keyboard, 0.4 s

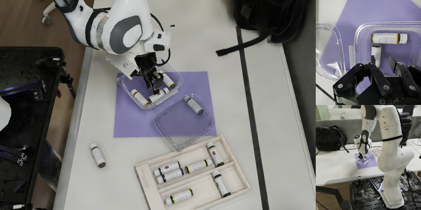R -22 828 578, 17 97 -20, -58 26 77, 38. Camera 878, 0 85 53, 100 0 0

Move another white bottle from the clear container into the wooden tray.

> x1
